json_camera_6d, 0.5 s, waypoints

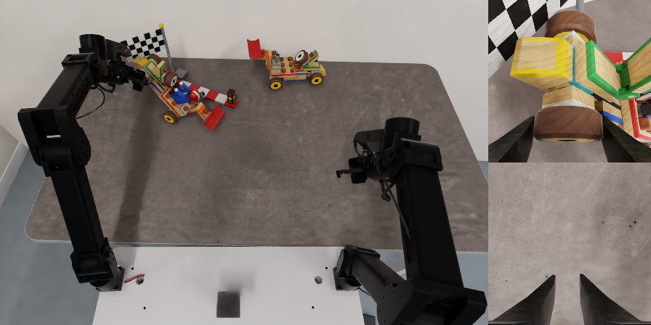R 295 24 763, -6 11 99, 99 -12 7, 19. L -341 -272 959, 30 -17 94, 91 35 -23, 51. Camera 836, 1 -52 -86
{"right": {"position": [0.295, 0.024, 0.763], "rotation": [-0.128, -0.986, 0.103, 0.990, -0.121, 0.072], "gripper": 0.019}, "left": {"position": [-0.341, -0.272, 0.959], "rotation": [0.291, -0.920, -0.261, 0.908, 0.352, -0.227], "gripper": 0.051}}

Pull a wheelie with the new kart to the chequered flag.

{"right": {"position": [0.295, 0.024, 0.763], "rotation": [-0.126, -0.987, 0.104, 0.990, -0.119, 0.071], "gripper": 0.019}, "left": {"position": [-0.353, -0.279, 0.962], "rotation": [0.295, -0.915, -0.274, 0.907, 0.358, -0.220], "gripper": 0.010}}
